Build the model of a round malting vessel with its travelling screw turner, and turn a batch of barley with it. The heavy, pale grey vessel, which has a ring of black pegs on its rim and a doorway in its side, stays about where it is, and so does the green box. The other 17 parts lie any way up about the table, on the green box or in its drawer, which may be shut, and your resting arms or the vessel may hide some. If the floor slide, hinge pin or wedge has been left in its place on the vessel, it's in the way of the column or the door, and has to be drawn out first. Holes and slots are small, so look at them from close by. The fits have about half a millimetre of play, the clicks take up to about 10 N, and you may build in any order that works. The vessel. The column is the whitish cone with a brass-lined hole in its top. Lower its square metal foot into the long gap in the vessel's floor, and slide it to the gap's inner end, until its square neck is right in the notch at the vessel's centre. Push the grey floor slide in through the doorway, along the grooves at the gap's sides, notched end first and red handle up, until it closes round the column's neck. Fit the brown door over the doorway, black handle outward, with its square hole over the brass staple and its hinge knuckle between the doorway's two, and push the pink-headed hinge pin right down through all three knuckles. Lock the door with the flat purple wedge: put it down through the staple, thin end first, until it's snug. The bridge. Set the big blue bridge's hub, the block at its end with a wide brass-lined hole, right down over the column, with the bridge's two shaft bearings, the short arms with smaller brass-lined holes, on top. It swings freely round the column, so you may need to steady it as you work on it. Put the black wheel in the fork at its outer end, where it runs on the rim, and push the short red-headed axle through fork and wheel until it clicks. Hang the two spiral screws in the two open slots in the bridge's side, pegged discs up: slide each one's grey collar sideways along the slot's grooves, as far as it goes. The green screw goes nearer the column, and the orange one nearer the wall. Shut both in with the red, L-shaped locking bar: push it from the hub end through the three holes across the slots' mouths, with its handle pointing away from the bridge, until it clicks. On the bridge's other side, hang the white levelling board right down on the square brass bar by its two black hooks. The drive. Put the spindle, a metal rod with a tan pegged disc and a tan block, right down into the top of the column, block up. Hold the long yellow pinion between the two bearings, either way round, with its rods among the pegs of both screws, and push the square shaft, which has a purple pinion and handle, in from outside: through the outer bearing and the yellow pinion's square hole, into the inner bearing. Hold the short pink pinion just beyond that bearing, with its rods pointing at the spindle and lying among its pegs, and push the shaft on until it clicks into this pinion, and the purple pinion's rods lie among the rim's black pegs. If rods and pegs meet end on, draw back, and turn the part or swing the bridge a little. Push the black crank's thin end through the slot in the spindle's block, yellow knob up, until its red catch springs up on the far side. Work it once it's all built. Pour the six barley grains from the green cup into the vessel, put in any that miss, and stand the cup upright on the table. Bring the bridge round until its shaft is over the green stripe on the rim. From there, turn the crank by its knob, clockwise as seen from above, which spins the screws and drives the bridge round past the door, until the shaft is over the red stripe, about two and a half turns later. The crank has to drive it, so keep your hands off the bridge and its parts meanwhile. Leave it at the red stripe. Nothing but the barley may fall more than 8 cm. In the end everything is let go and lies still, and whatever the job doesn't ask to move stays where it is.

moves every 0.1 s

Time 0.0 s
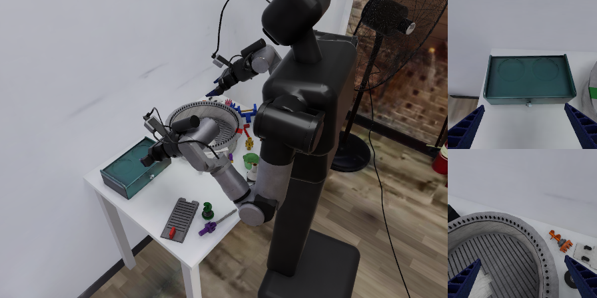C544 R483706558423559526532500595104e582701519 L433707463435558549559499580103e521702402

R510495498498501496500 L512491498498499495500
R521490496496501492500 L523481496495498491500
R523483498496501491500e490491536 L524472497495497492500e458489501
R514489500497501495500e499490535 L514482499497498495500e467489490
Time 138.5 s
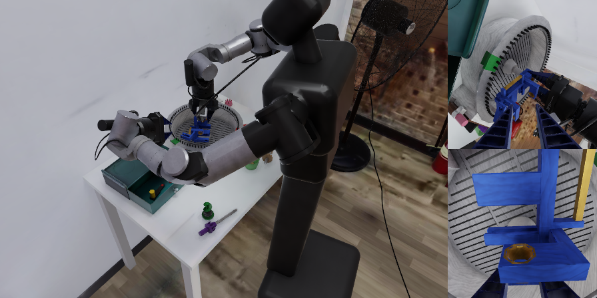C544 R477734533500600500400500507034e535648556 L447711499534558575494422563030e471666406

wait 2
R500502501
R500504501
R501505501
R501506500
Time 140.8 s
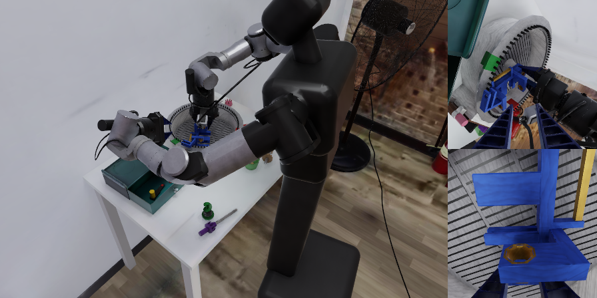C544 R477743533499600500400499507034e534651554 L447711499534558575494422563030e471666406

hold
hold
R500500500500501500514
R500500500500501500509
R500500500500500500507
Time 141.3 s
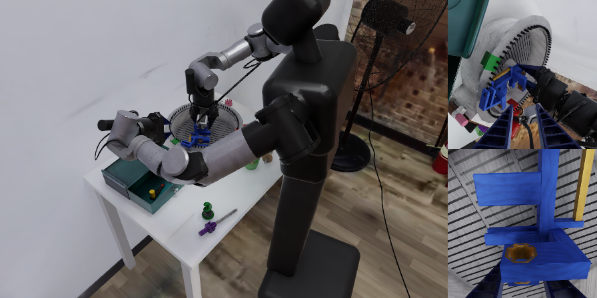C544 R477743533499600500400499508043e534651554 L447711499534558575494422563030e471666406

hold
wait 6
R501487500
R501474500
R498465501500502501500
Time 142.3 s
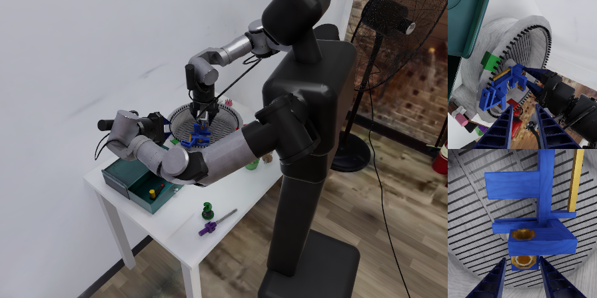C544 R478737534500600500400500509043e535648556 L447711499534558575494422563030e471666406

R499464501499505501500
R500469505499512502500
R501475507499517502500
R502479507499518502500
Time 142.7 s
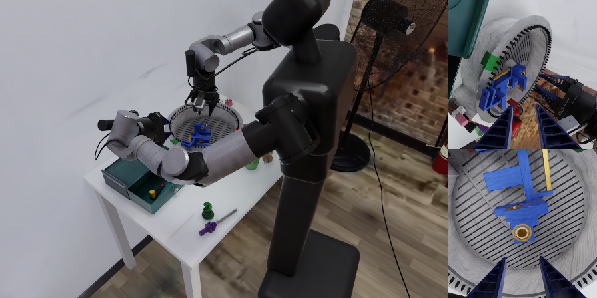C544 R478725536498600500404498529043e537642559 L447711499534558575494422563030e471666406

R501481507498518502500
R502482507498518502500
R502482508499519502500
R502484507499519502500
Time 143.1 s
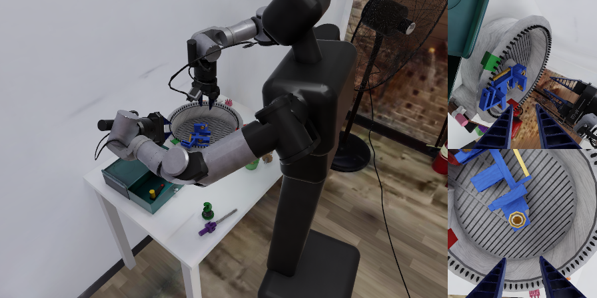C544 R479718539495600499417496555043e540639562 L447711499534558575494422563030e471666406

R501486508499518502500
R502489508498518502500
R502491508498519502500e507503505
R503495508498519501504e506505504
